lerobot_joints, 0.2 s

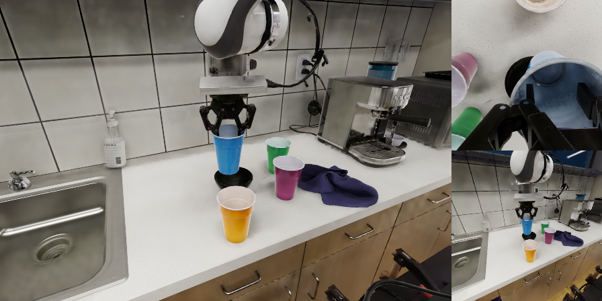R joints 1 11 13 -121 -6 132 37, 561 125 210, 3 -3 -100, 37 93 -2, 50. Camera 46 371 451, 82 -38 -43, -42 -91 -1
{"j1.pos": 0.8, "j2.pos": 10.6, "j3.pos": 12.7, "j4.pos": -120.7, "j5.pos": -6.4, "j6.pos": 132.0, "j7.pos": 37.2, "grip.pos": 58}

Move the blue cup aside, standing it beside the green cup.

{"j1.pos": -1.6, "j2.pos": 3.9, "j3.pos": 11.8, "j4.pos": -124.7, "j5.pos": -3.5, "j6.pos": 129.4, "j7.pos": 30.5, "grip.pos": 58}
